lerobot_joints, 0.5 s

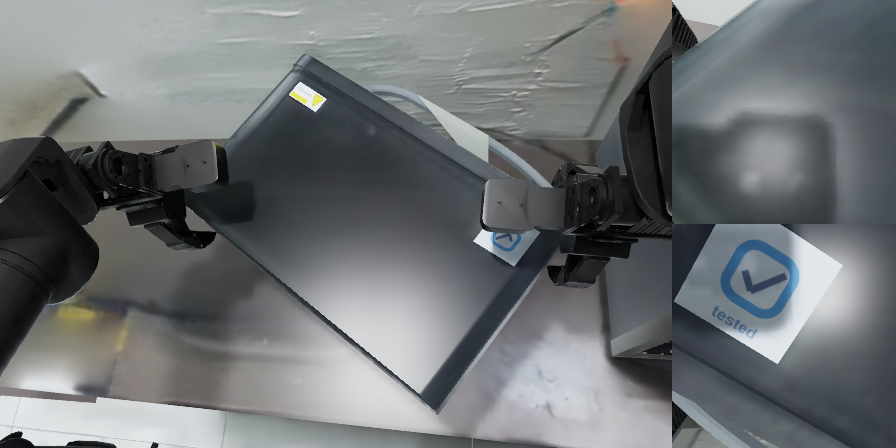R joints 92 -172 -77 -96 -83 70 -12, 390 58 206, 21 12 -97, 98 -4 21, 87. L joints 146 98 126 -84 7 2 -51, 425 525 203, 25 -14 -96, -96 -16 -22, 85. Camera 153 196 883, 33 19 -92, 8 -98 -18
{"right_j1.pos": 92.2, "right_j2.pos": -171.8, "right_j3.pos": -76.9, "right_j4.pos": -96.3, "right_j5.pos": -82.9, "right_j6.pos": 69.6, "right_j7.pos": -12.4, "right_grip.pos": 92, "left_j1.pos": 145.9, "left_j2.pos": 97.7, "left_j3.pos": 126.3, "left_j4.pos": -83.5, "left_j5.pos": 7.0, "left_j6.pos": 2.1, "left_j7.pos": -51.2, "left_grip.pos": 90}

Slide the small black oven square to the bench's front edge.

{"right_j1.pos": 89.7, "right_j2.pos": -172.6, "right_j3.pos": -76.3, "right_j4.pos": -95.7, "right_j5.pos": -76.8, "right_j6.pos": 66.2, "right_j7.pos": -6.9, "right_grip.pos": 87, "left_j1.pos": 150.1, "left_j2.pos": 94.7, "left_j3.pos": 125.5, "left_j4.pos": -88.8, "left_j5.pos": 13.0, "left_j6.pos": 3.2, "left_j7.pos": -48.8, "left_grip.pos": 87}
